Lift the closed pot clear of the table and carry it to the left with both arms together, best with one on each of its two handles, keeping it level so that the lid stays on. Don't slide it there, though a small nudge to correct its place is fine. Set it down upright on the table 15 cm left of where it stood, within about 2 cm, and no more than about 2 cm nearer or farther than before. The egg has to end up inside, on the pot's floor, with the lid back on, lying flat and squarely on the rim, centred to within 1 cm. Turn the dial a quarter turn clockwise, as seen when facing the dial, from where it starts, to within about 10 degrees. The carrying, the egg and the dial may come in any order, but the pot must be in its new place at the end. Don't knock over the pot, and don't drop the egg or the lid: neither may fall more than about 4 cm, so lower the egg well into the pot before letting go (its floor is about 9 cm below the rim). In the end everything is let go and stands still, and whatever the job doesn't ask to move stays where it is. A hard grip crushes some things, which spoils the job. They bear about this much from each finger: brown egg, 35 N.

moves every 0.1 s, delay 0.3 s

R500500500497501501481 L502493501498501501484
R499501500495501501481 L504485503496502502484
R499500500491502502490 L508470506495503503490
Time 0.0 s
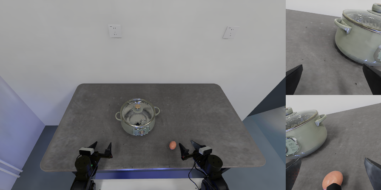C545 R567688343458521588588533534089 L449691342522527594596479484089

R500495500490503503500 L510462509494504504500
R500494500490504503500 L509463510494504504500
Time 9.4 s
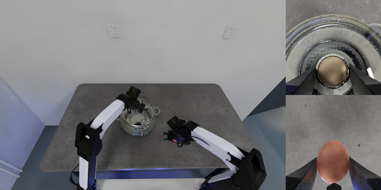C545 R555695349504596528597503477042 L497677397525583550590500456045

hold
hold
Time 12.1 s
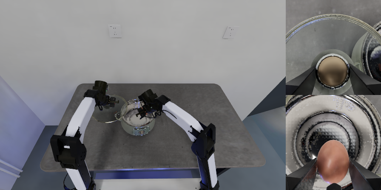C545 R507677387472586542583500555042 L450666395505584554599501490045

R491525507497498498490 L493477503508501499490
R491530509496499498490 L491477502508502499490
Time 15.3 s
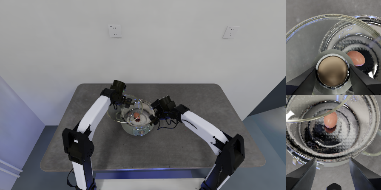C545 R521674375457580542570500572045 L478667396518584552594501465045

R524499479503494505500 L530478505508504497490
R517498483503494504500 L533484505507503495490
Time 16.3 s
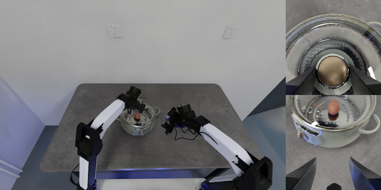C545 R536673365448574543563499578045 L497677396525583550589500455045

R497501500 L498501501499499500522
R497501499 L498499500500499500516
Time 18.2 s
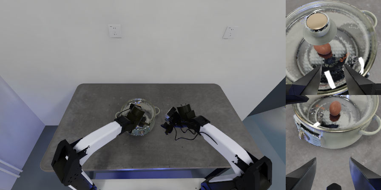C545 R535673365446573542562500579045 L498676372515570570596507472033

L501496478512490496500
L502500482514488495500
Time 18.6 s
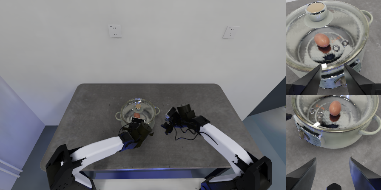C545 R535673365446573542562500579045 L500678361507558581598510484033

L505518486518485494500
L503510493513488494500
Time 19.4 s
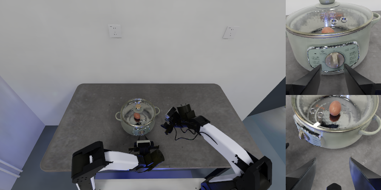C545 R535673365446573542562500579045 L504692351487531594599506512033

L502499500505497497500
L502500500504497497500
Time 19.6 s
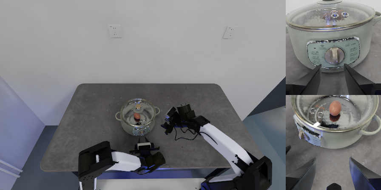C545 R535673365446573542562500579045 L504695351485528595599505515033

L502500500504497498500
L501501500504496499500
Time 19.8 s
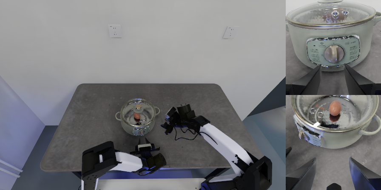C545 R535673365446573542562500579045 L505696350483526595599504517033

L501499500504497499500
L500497500502498499500
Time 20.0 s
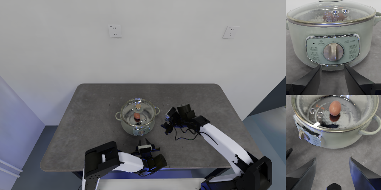C545 R535673365446573542562500579045 L505697350482524595598502518033

L500494501
L500494501
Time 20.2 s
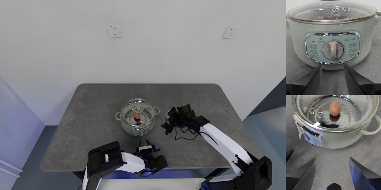C545 R535673365446573542562500579045 L506699350481523595598502519033

L500494501
L500494501
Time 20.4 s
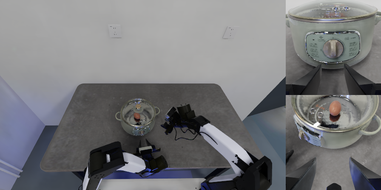C545 R535673365446573542562500579045 L506699350480522595598501520033

L500494501
L500494501
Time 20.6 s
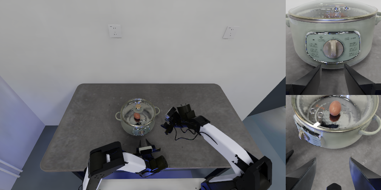C545 R535673365446573542562500579045 L506699350480522595598501520033

L500494501
L500495501
L500497501
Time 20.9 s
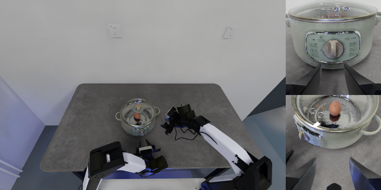C545 R535673365446573542562500579045 L506699350480522595598501520033

L500497500
L500497500
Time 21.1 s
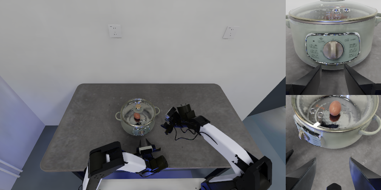C545 R535673365446573542562500579045 L506698350480522595598501521033

L500498501
L500498501
L500497500
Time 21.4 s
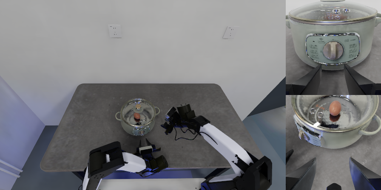C545 R535673365446573542562500579045 L506698350480522595598501521033

L500498500
L499498500
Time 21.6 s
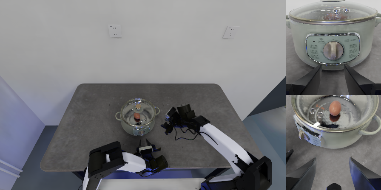C545 R535673365446573542562500579045 L506698350480522595598501521033

L500498501
L500497501
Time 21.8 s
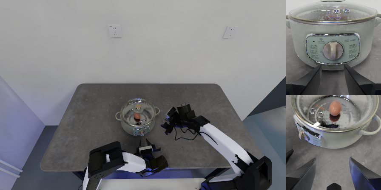C545 R535673365446573542562500579045 L506698350480522595598501521033

L499500507
L498502514
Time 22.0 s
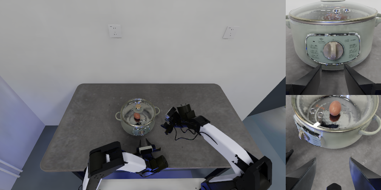C545 R535673365446573542562500579045 L506698350480522595598501521033

L497504520501501500500
L498505522
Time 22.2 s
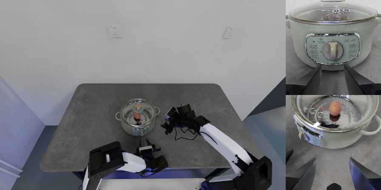C545 R535673365446573542562500579045 L506698350480522595598500521033

L500504521
L501503518
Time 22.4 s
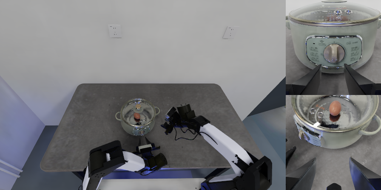C545 R535673365446573542562500579045 L505698352479521595598500522033

L501502510499502501468
L501500504499502500468
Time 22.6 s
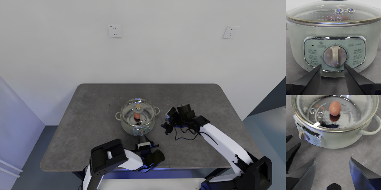C545 R535673365446573542562500579045 L504700357479520596598500522033

L501500500499502500481
L501500500499501500484
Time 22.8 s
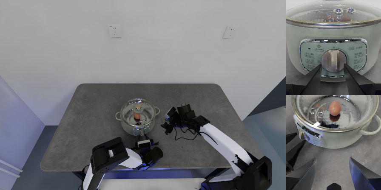C545 R535673365446573542562500579045 L504700360479520596598500521026

L501500500499501500484
L501500500499501501484
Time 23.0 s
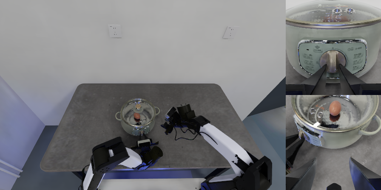C545 R535673365446573542562500579045 L504700361480521596598500521017

L501500501
hold
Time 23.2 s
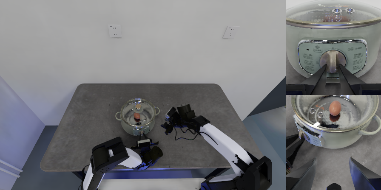C545 R535673365446573542562500579045 L504700361480521596598500520017

L501500500497503513490
L501500500495506525490
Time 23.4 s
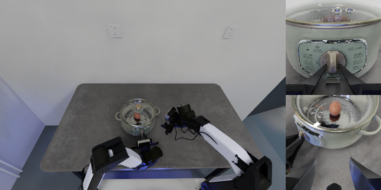C545 R535673365446573542562500579045 L504700361480521596598500520017

L501500501492510542490
L501500501491512553490
L502501501489514558490
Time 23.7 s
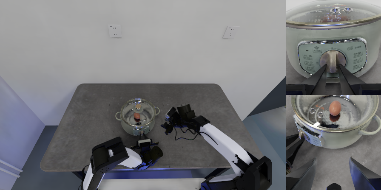C545 R535673365446573542562500579045 L504700361480521596598509519017

L503501501489514558490
R501502502498501502500 L503501501488515559490
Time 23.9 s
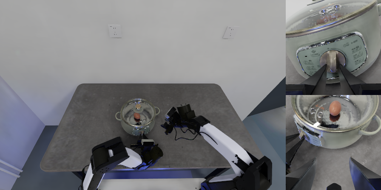C545 R535673365446573542562500579045 L503700360479520596592536513017

R502503504496502505500 L503501501488515559490
R504505508492503510500 L504502501489513550490
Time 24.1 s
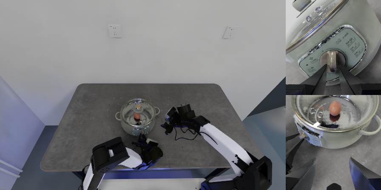C545 R535673365446573542562500579045 L503700360478519596574567503017

R505507511490504514500 L504503501491511540490
R505508512488505516500 L504503501494508523490
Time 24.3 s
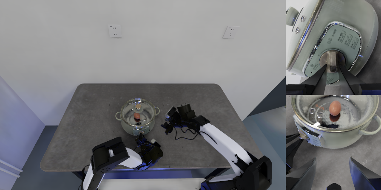C545 R535673365445573541562502578045 L502699360478519596545589493017

R505507512487505517500 L504504501496505510490
R504507513487504518500 L504504501497504502518
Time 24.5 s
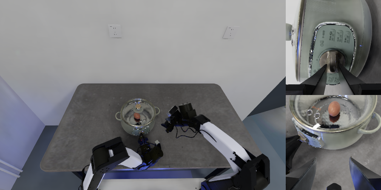C545 R536674367442571539563510577045 L502699360478519596517597485017

R504507513487504518500 L504504501498503500519
R503507513488504518500 L504502493498503500516
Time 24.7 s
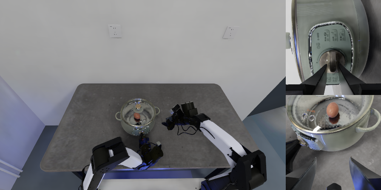C545 R538676370436568535565522573045 L502698360478518596503598482017

R503507513487505517500 L502497484
R503506512488504515500 L487493484498504499512
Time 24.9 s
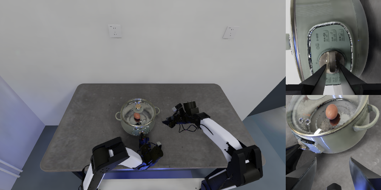C545 R539678373430564532564536568045 L503699360479519596502598481025

R503505510490504514500 L471492490497506498511
R502503509492503512500 L469491496497507497506
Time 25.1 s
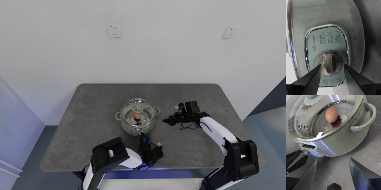C545 R539680375424559529561548563045 L503699359481520596501598479034

R501503509492503511500 L472492501497509497500
R502505509491503511500 L470493504497510497500
